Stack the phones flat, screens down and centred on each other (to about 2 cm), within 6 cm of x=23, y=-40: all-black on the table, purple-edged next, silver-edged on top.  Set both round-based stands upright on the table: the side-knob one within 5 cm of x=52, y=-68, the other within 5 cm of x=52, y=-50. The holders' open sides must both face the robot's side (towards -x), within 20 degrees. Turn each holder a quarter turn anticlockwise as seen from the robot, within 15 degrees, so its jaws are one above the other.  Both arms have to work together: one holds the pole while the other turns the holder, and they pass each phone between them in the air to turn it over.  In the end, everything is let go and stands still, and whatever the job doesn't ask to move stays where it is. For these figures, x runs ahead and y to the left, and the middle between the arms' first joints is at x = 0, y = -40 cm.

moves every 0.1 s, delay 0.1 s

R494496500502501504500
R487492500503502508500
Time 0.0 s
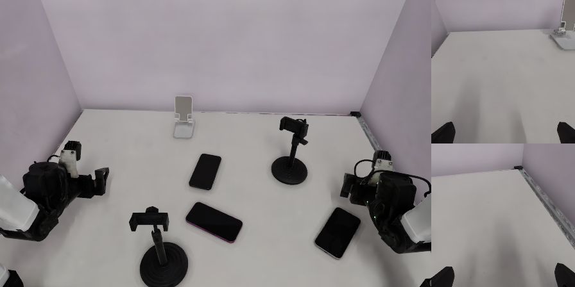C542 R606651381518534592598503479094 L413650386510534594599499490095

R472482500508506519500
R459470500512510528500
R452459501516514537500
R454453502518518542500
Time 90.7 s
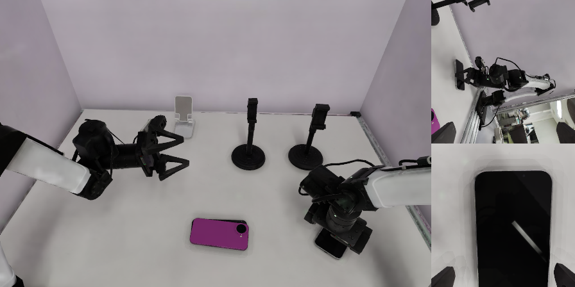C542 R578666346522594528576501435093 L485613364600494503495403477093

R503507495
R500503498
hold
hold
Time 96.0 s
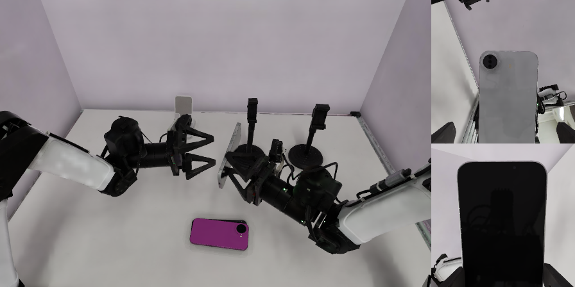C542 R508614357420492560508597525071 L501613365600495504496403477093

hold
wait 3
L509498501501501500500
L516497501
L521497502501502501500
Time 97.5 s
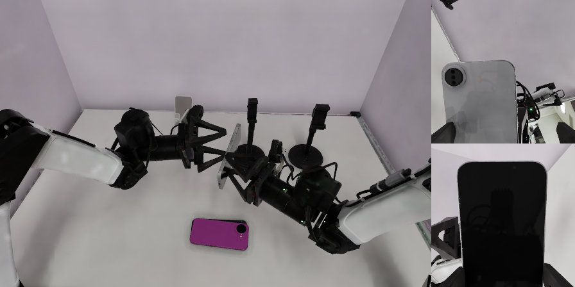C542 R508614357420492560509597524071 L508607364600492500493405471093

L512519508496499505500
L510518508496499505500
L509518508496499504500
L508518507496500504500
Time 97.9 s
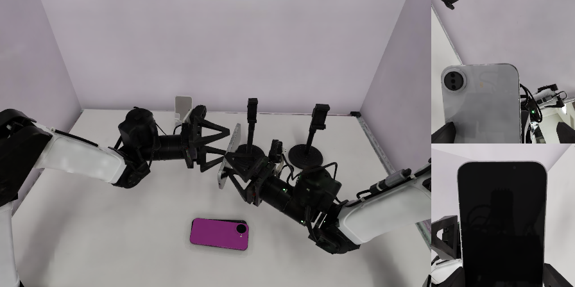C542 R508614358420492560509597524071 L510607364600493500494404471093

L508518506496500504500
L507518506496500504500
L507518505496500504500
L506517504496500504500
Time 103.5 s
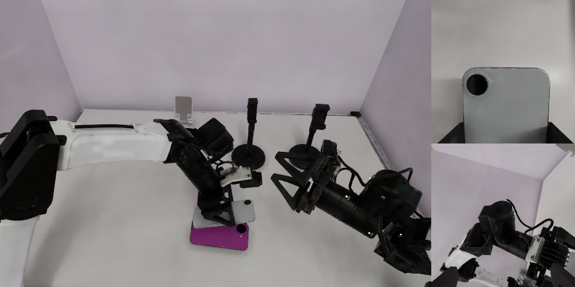C542 R531604345420492560508597524087 L512647345548587487498486401071

L489552498513511516490
L490543502507506511490
L491538503503503507490
L494529502500502505490
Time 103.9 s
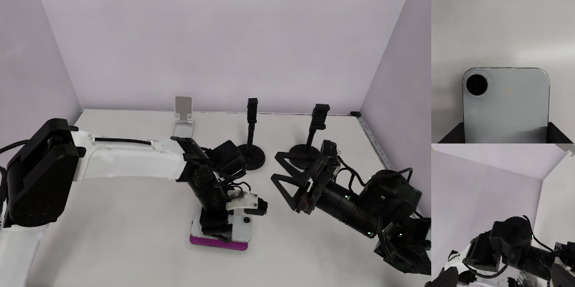C542 R531604345420492560508597524087 L510658343535594495488499401071

R500498500 L497522500499502504490
R500498500 L497518499498502503490
L497518498498502503490
L497517498498502503490
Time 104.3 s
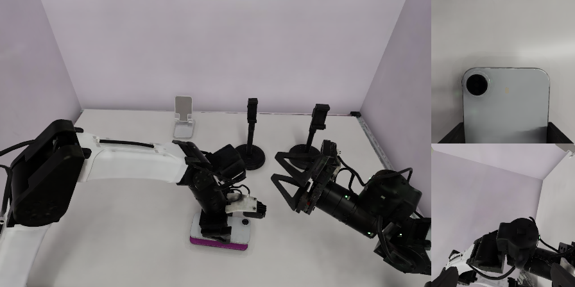C542 R531604345420492560508597524087 L510660343534594497488501401071

L496517498498502503490
R500498500 L496516498498501504490
R500498500 L496511498498501503490
L498505499
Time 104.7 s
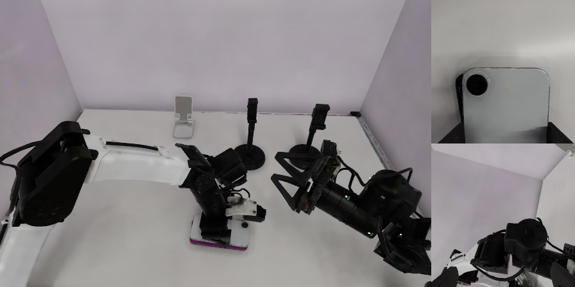C542 R531604345420492560508597524087 L510663343532594496487500401071

L497503498
L497503498
L497503498
L497503498
L497503498
L497503498
L497503499
L497503499
L498502499
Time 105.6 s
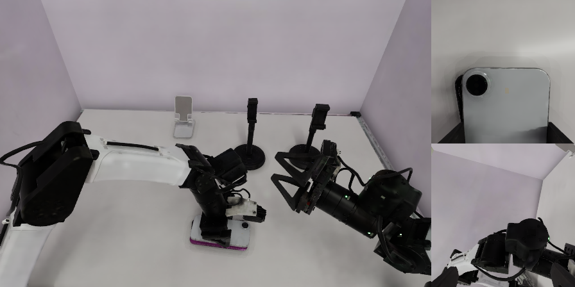C542 R531604345420492560508597524087 L510663343533594495486500401071

L498502499
L498502499
L498502499
L498502499
L498502499
L498502499
L498502499
L498502499500500501517
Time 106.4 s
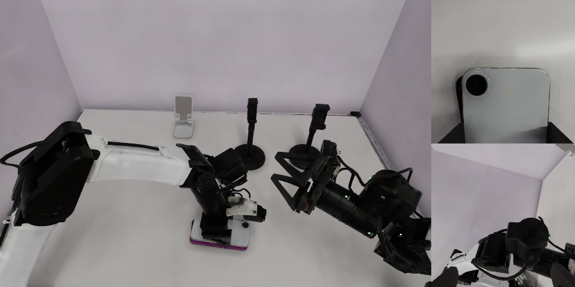C542 R531604345420492560508597524087 L510663343533594495486500401071

L498502499500500501517
L498501499500500501516
L503494502
L506490503503500496500
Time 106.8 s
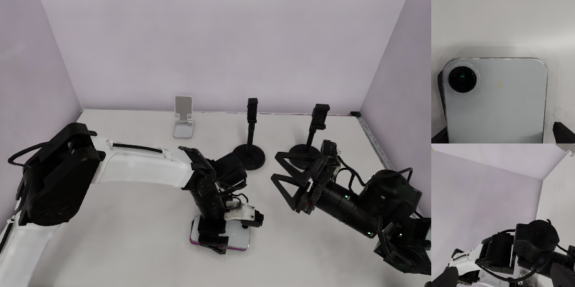C542 R531604345420492560508597524087 L508666342528596492486496401087

L506490503503500496500
L504485504503500496500
L502481504502500496500
L497467504502500496500
L492454505502500496500
L487439506502500496500
L484431506502500496500
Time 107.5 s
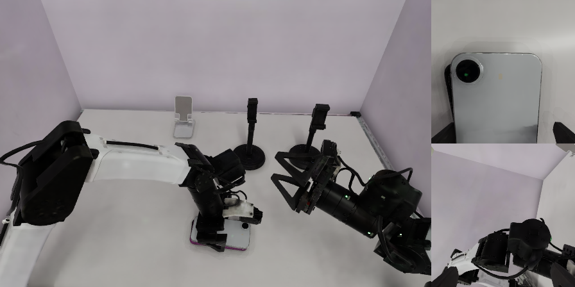C542 R531604345420492560508597524087 L506662342528596493487496401087

L487438505502501497500
L489450502
L492468499
L494481498
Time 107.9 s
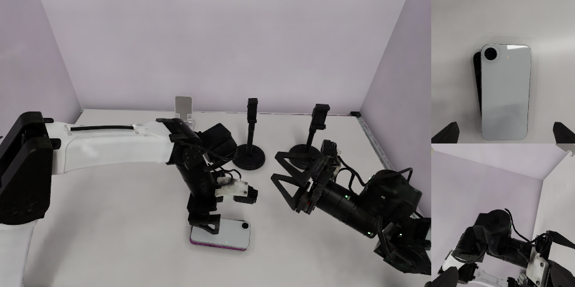C542 R531604345420492560508597524087 L503647344531595495487499401087

L497486500
L501485502
L502485503501500496500
L503485503501500496500
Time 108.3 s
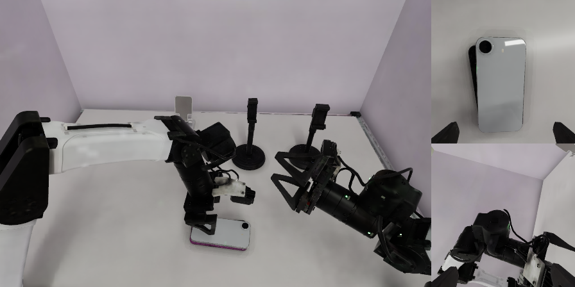C542 R531604345420492560508597524087 L501646343528596494487497401087

L503488501501500497500
L503492500
L502497498
L501501498
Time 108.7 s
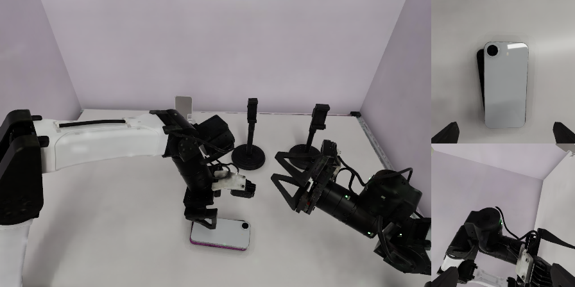C542 R531604345420492560508597524087 L502642345531595495487499401087

L500502498
L500502498
L500502499
L500502499
L500502499
L500502499
L500502499
L500502499
L500502499
L500502499
L500502499
L499502500
L499502500
L499502500
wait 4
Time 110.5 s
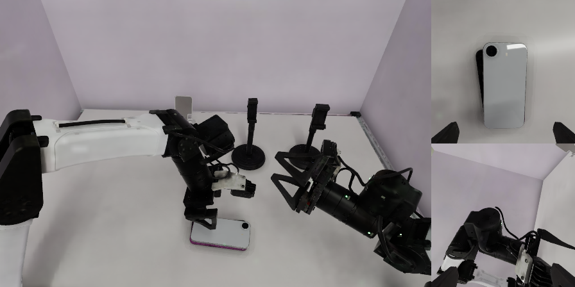C542 R531604345420492560508597524087 L502642344531595495487499401087

hold
hold
hold
hold
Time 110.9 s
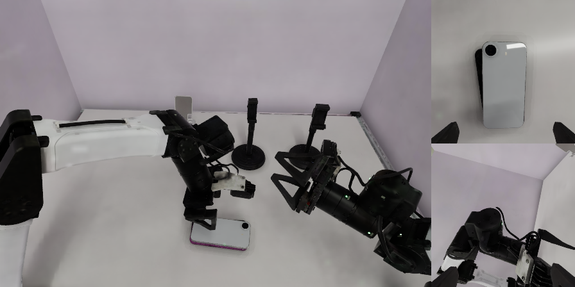C542 R531604345420492560508597524087 L502643344531595495487499401087

hold
hold
hold
hold
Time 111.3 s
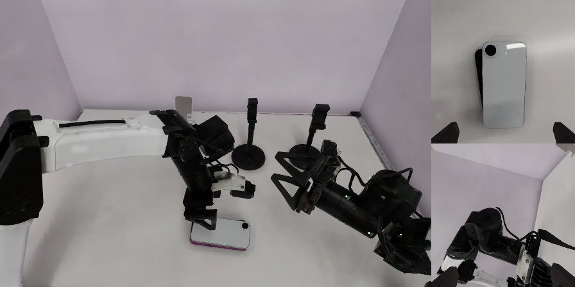C542 R531604345420492560508597524087 L502643344531595495487499401087

done
